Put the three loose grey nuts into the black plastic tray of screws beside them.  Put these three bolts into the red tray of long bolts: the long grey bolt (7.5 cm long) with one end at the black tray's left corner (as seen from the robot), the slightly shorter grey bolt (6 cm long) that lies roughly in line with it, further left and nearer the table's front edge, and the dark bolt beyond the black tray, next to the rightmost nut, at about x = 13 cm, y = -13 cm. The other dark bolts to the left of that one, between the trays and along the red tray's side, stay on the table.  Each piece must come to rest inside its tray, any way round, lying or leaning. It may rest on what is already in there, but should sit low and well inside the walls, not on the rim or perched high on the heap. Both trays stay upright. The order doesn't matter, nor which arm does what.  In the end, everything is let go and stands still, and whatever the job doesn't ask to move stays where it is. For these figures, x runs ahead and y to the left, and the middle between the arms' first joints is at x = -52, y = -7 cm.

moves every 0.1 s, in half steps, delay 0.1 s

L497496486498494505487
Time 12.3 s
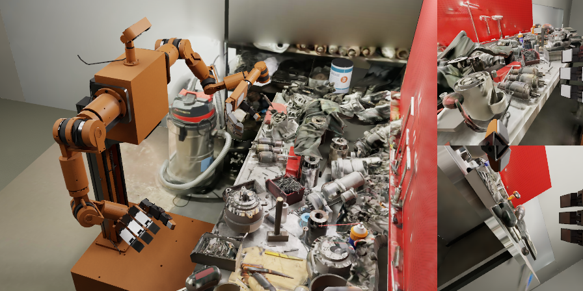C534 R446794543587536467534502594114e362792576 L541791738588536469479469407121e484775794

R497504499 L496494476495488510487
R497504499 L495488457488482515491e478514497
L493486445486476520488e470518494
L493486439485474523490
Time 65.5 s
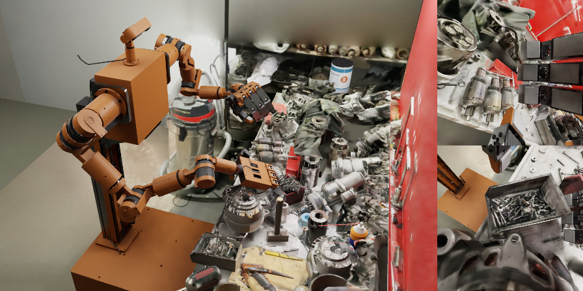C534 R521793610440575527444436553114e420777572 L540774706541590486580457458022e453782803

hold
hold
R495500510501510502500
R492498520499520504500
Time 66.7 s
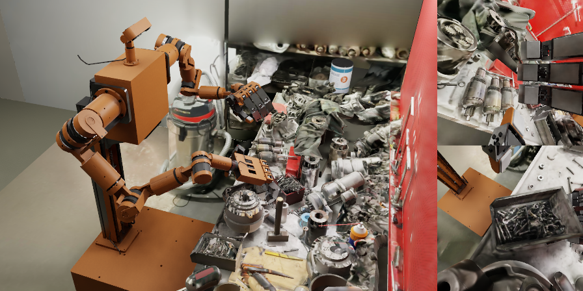C534 R516795618438576521440437549114e418779573 L540774706541590486580457458022e453782803

R489494506501476504500
R494488525499488509500
R500478517498496505500
R500466506
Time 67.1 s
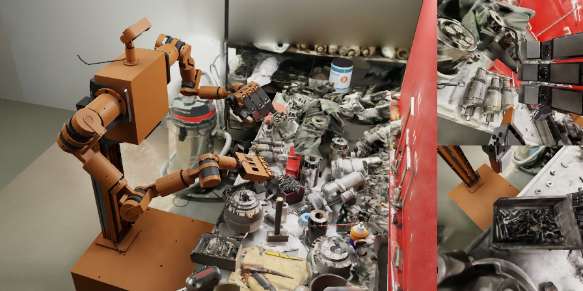C534 R514793619433573511435435540114e423775569 L540774706541590486580457458022e453782803

R509452507500502500500
R519438517501506497500
R533428526501508496495
R542422534501510496495
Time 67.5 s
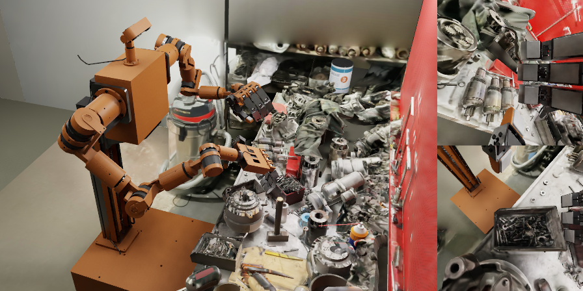C534 R516783622433573514437435542111e428771570 L540774706541590486580457458022e453782803

R544434533501506497492
R546450526499502498490
R534470517500500500517
R521488511500500500516
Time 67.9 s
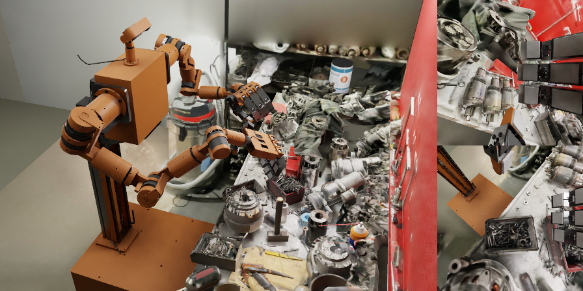C534 R525771628434574516438435544105e437762574 L540774706541590486580457458022e453782803

R510496505
hold
hold
hold
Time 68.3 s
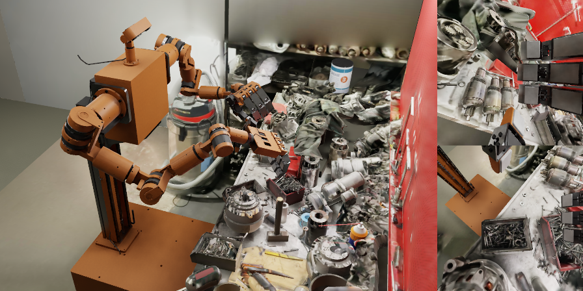C534 R527770629435574517438435544114e439761575 L540774706541590486580457458022e453782803

R492502490505502502500
R482504479512504504500
R471512462520506508500
R462518448526508512500
R467532457522508509500
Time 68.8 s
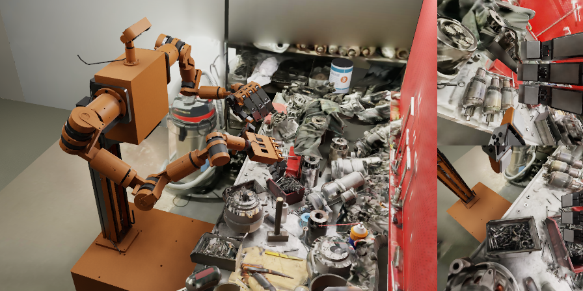C534 R522771623432569527442428538114e434765572 L540774706541590486580457458022e453782803

R476542468515506507500
R486554484508504504500
R494560496
R497550499
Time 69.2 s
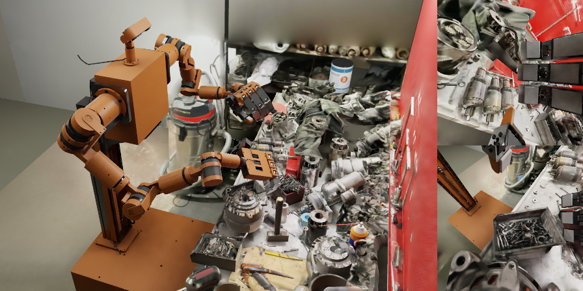C534 R518781618431563535446423533114e426772569 L540774706541590486580457458022e453782803

R498540501
R500532500
R500526500
R498514501
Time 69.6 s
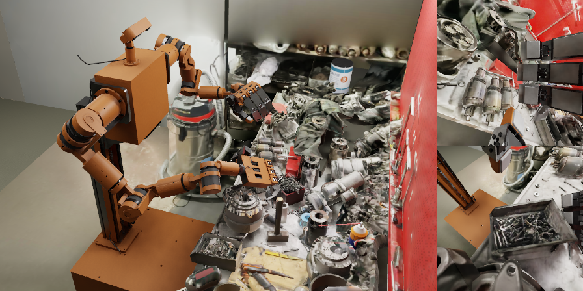C534 R518788618432563536446423533114e423775570 L540774706541590486580457458022e453782803

R498504501
R500502500
hold
hold
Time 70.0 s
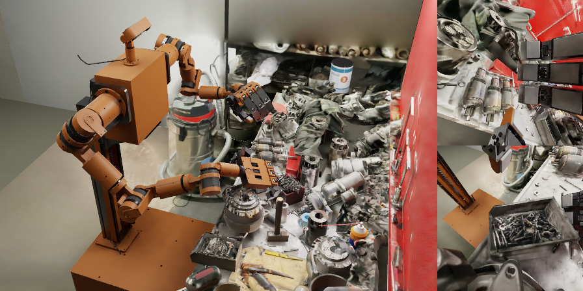C534 R518789618432563536446423533114e422776570 L540774706541590486580457458022e453782803

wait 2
R489500510500494500500
R480500520500488500500
R474502527500486500500
R470502530502488499500
R472508534508492493500
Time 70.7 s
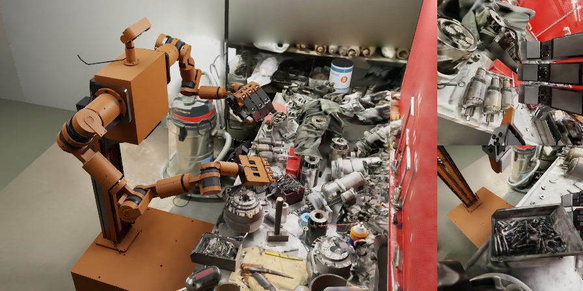C534 R514790622429564531443423529114e420777571 L540774706541590486580457458022e453782803

R474514535512496485500
R477522542513504478500
R480530550516508473500
R485522542505494483500
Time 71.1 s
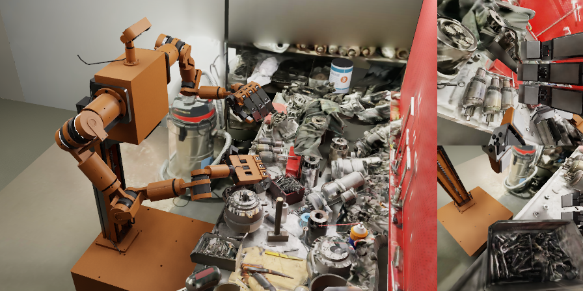C534 R509794630438570535433429523114e411783576 L540774706541590486580457458022e453782803

R488510530492482495500
R500492517485476505500
R509482512482474515500
R514474514480474520500
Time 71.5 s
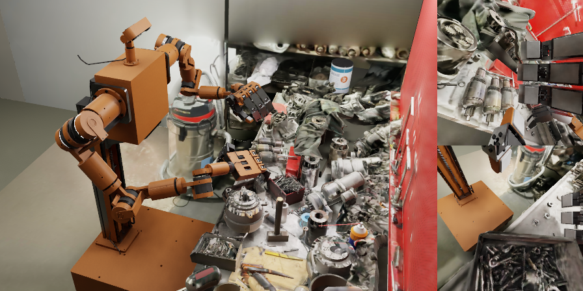C534 R508795635435573522429432518114e414781577 L540774706541590486580457458022e453782803

R513472519481476524500
R508476521482476519500
R499480522484472514500
R489486521492478507500
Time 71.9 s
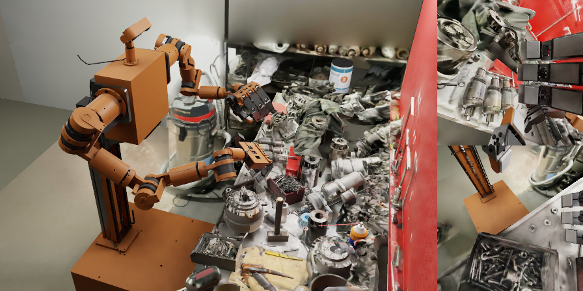C534 R510790639423564498437424516114e433767577 L540774706541590486580457458022e453782803

R480494520497488503500
R489482510
R499468503
R503464503499506498500
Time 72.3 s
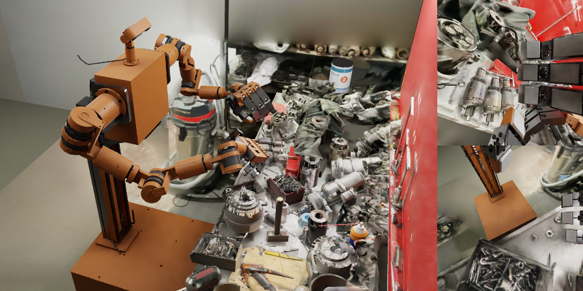C534 R506788642421561490438422512114e438762579 L540774706541590486580457458022e453782803

R506460506498512494500
R513462512497520491500
R515466518496528489500
R519468517493530486500
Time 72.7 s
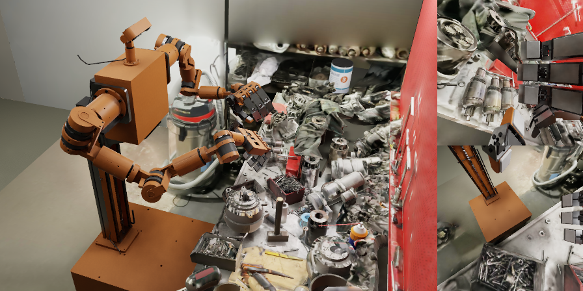C534 R508778645423564499437425521114e438762579 L540774706541590486580457458022e453782803

R521470518493530486500
R523472517495528487500
R523474515493526488500e503498501
R516482509495518491500e507494495
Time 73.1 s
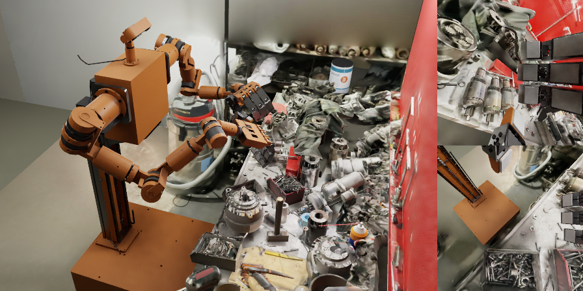C534 R513772649431571513437432538114e436764582 L540774706541590486580457458022e453782803

R512488504496510495500
R507494502499506498500
hold
hold
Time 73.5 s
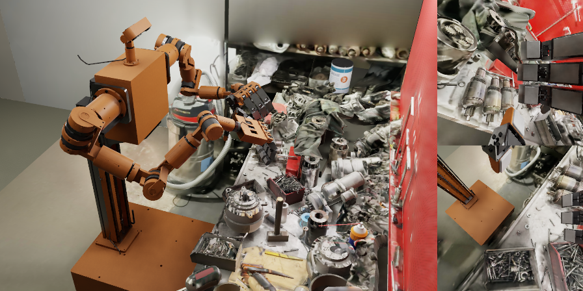C534 R515769650435574516437435544114e437763581 L540774706541590486580457458022e453782803

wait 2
R516496490499500504494
R531492480499500509494
R552484466500502513496
R569478456499504515494
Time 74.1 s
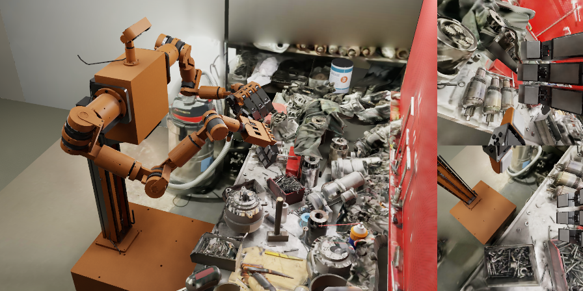C534 R520769647431571516441432544105e441758581 L540774706541590486580457458022e453782803

R569480456498502518508
R565478462499502515507
R547484472500502511507
R527490486501500508507
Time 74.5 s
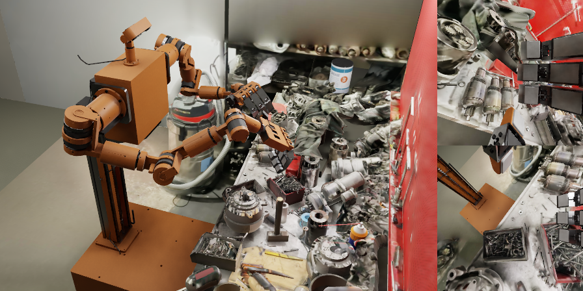C534 R534765637424563516449427547111e449743585 L540774706541590486580457458022e453782803

R510494498
R500500506e500498506
Re501506491
Re501506491
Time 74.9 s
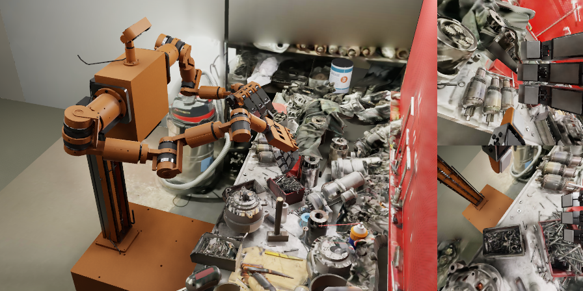C534 R537764636423561517451426546114e449737596 L540774706541590486580457458022e453782803

Re501506491
R484504497502504499500
R468510495504508501500
R441522490509512501500
R418530485513518502500e440608494
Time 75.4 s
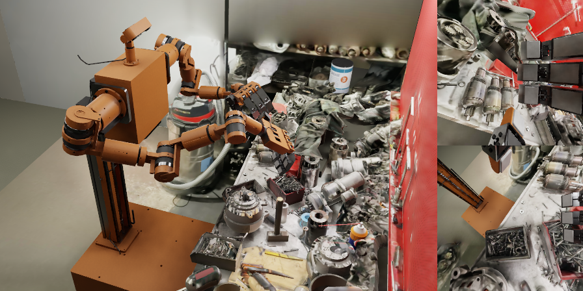C534 R532765635424561522453425546114e445745596 L540774706541590486580457458022e453782803

R422542486511516502500e437600480
R439552484507510502500
R462562488504506501500
R480570492e461550468
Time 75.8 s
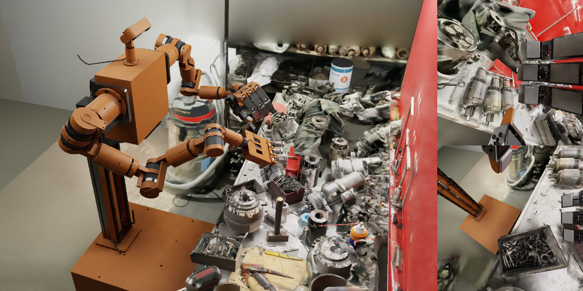C534 R517774632426558534459421545114e433763595 L540774706541590486580457458022e453782803

R487558494e474540452
R488540491
R492530495
R492524496
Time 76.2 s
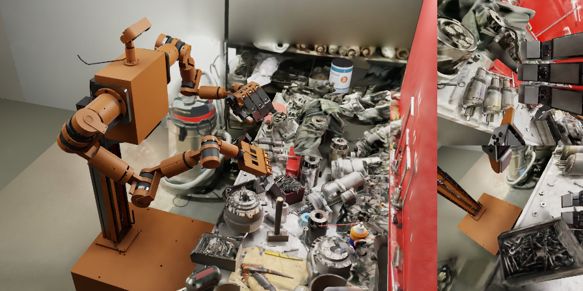C534 R515784631426558535459420544114e427771589 L540774706541590486580457458022e453782803

R495512498e496508472
R497504499e502504471
R501502497
hold
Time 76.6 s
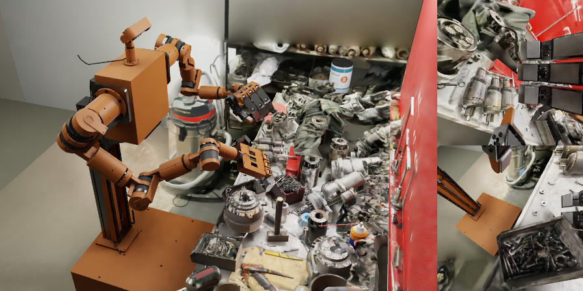C534 R514786631427558535458421544114e426772586 L540774706541590486580457458022e453782803

hold
hold
R494502513
R488502526
R484502531
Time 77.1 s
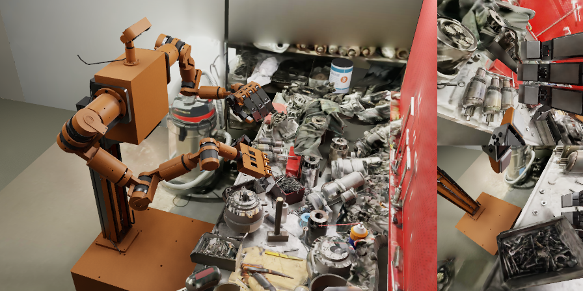C534 R514786632427559535458421545114e426773587 L540774706541590486580457458022e453782803

R481500537e493508488
R480500539503502501500e492510479
R481502537
R484500538502502499500
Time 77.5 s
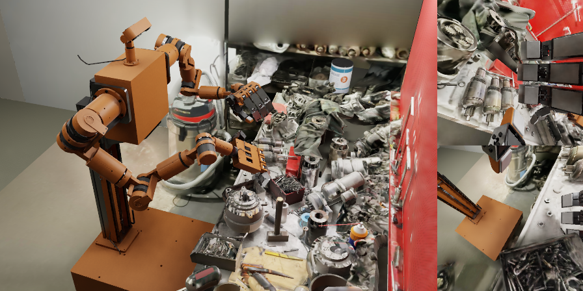C534 R510786640427558536459420544114e424774586 L540774706541590486580457458022e453782803

R482500538
R483500536502502499500e495506487
R486500533e500506477
R493486515
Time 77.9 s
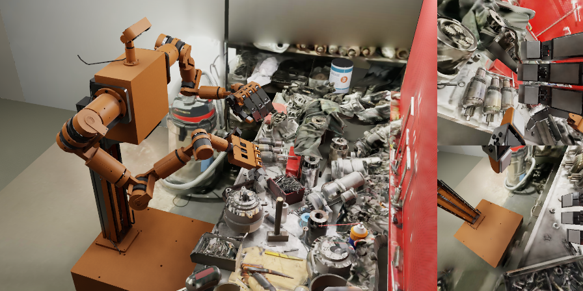C534 R506786649427557538459420543114e422776588 L540774706541590486580457458022e453782803

R499468504
R510458503498494494500
R518454504494490489500e541470468
R527452505490486484500e550464461
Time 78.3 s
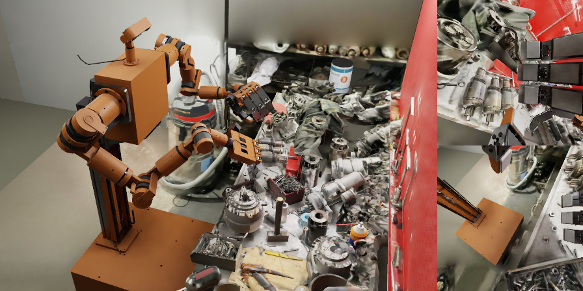C534 R506780650427559535456421544114e426773586 L540774706541590486580457458022e453782803

R535456502486480480500
R533462503487484481500
R526468501491488486500
R517480500495490491500
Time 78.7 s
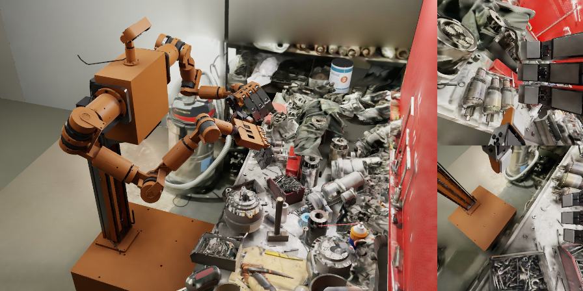C534 R513772650433571521442432544114e435766581 L540774706541590486580457458022e453782803

R511488502498494494500
R505494502
hold
hold
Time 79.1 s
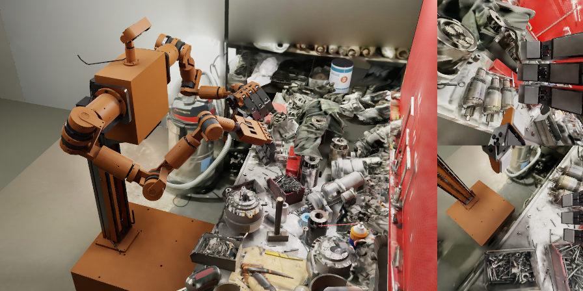C534 R515770650434574517438435544114e436764581 L540774706541590486580457458022e453782803

hold
R502496487498508494500
R503492473498516490500
R508490457499524485500
R510490445499528481500
R510488441499530479500
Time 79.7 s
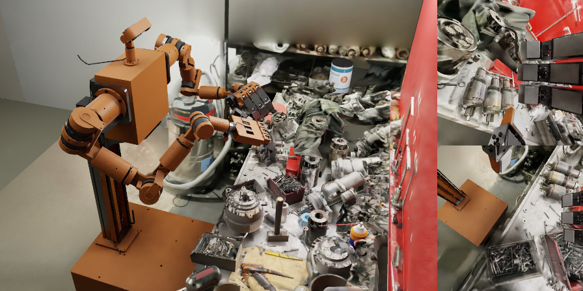C534 R516767644444579525438441552114e433768579 L540774706541590486580457458022e453782802

R510488441499532479500 Le497508486
R509488442499532479500e468526476 Le499508485
R509490442499530481500e470524477
R508490440498530482500 L498502484501498502500
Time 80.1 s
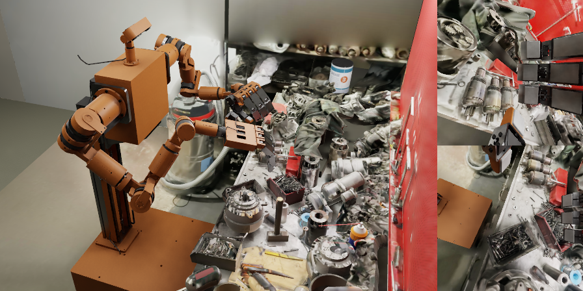C534 R518764632464586536444449566114e425775575 L540773705541590486580457458022e453783800

R508490440499530479500 L496506465501494502500
R503490439499530479500 L495512434501488502500
R498492437497530480500 L494516407501486504500
R493494434497528480500 L493518398501484504500
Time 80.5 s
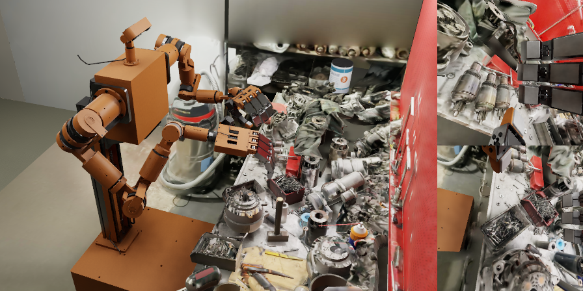C534 R519762619487590541453458578114e416780574 L539776695540591489583459462022e450786794

R490496431495526481500 L491520399501484504500e470526405
R485498429495526481500 L490530403501484504500e459522398
R480498428495524481500 L491536410501484504500
R474500424493524481500e442520476 L485546418500486506500
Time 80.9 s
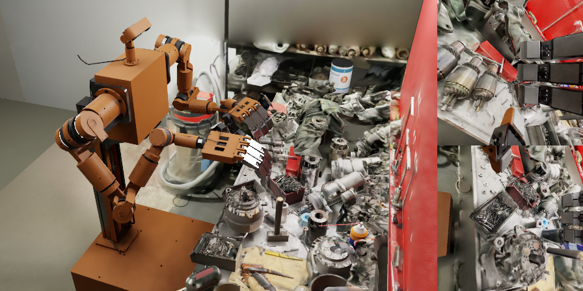C534 R517760605509591540464466587114e405786573 L537781674539592495588461472022e444790776

R471502421493524481500 L483554425499486504500
R466504419491522480500 L482564432499488504500
R463504416489520481500 L479570437498488505500
R456508414489520483500 L480562452498490505500
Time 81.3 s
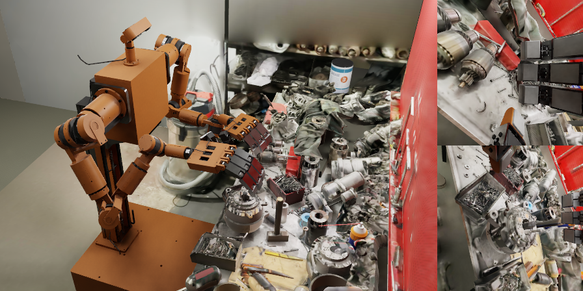C534 R510760588529590532474475593114e391790568 L534794659538592501591463481022e432790758

R453508413489520483500 L482554462498494505500
R448510410487520481500 L489536476
R445510407487518481500e414494463 L493520486499498503500
R444510405486518484500e419490464 L498508494
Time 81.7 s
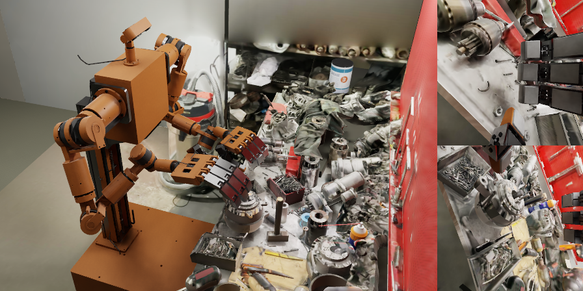C534 R500761570546586521485485598114e375790559 L531805652536593502592465485022e425787748

R444512410486518484500 L499500496e509504514
R454510425488514485500 L501496497e514506520
R463508439491512488500
R475504460494508494500 L501496497
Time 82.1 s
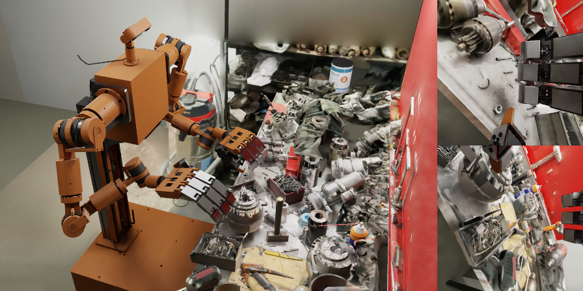C534 R490763552558581508495494600114e362788552 L530805652535594502593465486022e425787749

R485502476495504498500e478496504 L501498497
R494502489e486500509
R497502497 Le508502510
Le505502509
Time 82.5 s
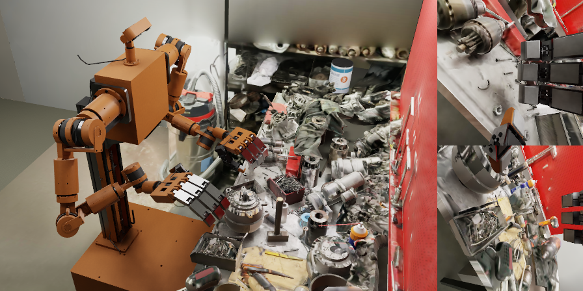C534 R487764548560580504498496600114e358787551 L531805652536593502593465486022e425787749

hold
hold
hold
hold
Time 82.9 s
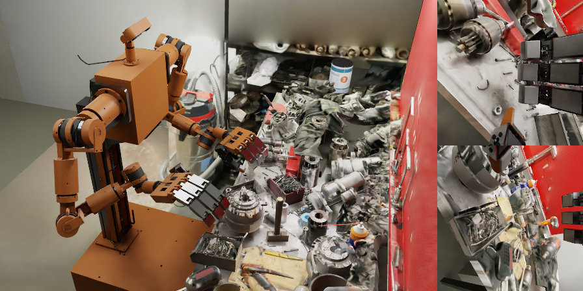C534 R487764548560580504498496600114e358787551 L531805652535593501593465486022e426788750

hold
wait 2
L503502501500506500500
L506506504500512500500
L512512509500520500500
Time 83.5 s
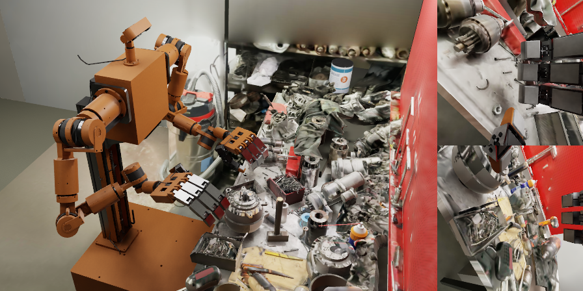C534 R487764548560580504498496600114e358787551 L531806652535594500592466483022e429788752

L515516512500526500500
L513516512501522497500
L509514507501516497500
L505516502500508500500
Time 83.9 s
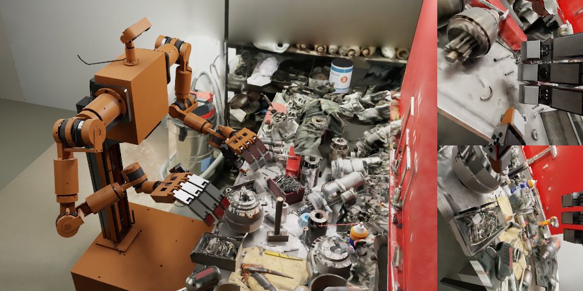C534 R487764548560580504498496600114e358787551 L533809654535594495588465469022e441791760

L503516501
L496508501500494500500
L493504505500486500500
L486502509500476500500
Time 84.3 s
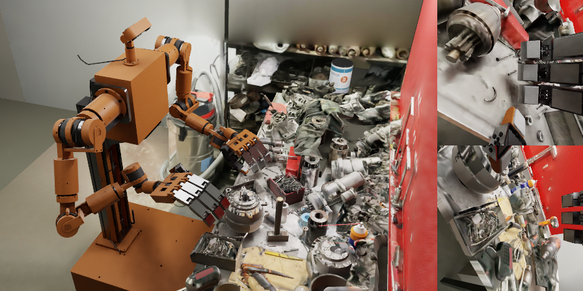C534 R487764548560580504498496600114e358787551 L533811654536593495588465469022e440790759

L481502513500468500500
L481504511499470503500
L483504511499472504500
L486502507499482503500
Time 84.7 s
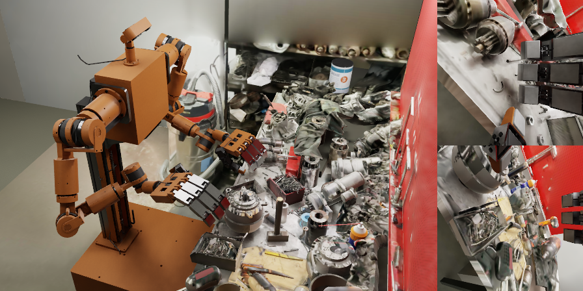C534 R487764548560580504498496600114e358787551 L531811657536593503593464489022e424787751

L491502503499490503500e476490492
L498488501e493500511
L499476498
L491486499501506502509
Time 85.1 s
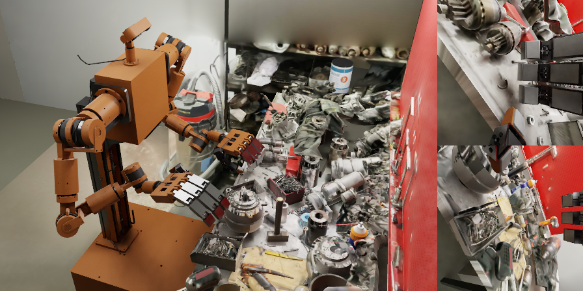C534 R487764548560580504498496600114e358787551 L529810657534594505594466496022e418785748

L483500500501512504509
L481508501502518506509e537518561
L478512499500520506510e546518566
L488518502501512502500
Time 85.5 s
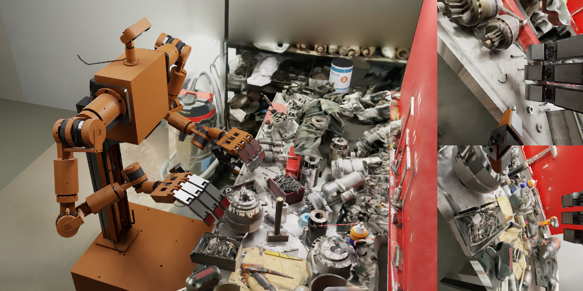C534 R487764548560580504498496600114e358787551 L525810657531595502594470486038e422788756

L496522501
L497512499
hold
hold
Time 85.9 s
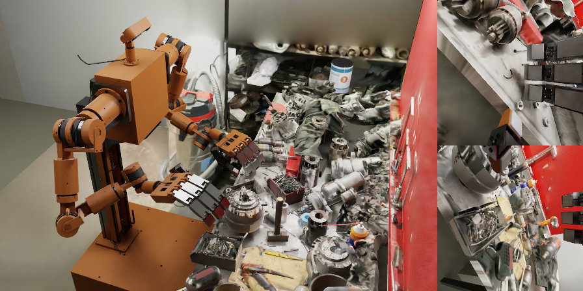C534 R487764548560580504498496600114e358787551 L524813657530595502594470483039e425789760

hold
L500502500
L500506500
L500506500500500500491
L500504500500500500491
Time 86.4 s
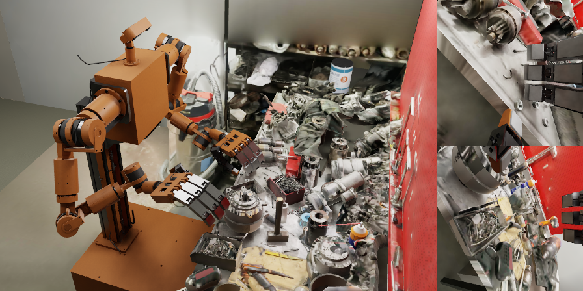C534 R487764548560580504498496600114e358787551 L524814657531595501594470483033e425789760

L500504500500500500495
L500504500500500500493
L500504500500500500493
L500506500500500500493
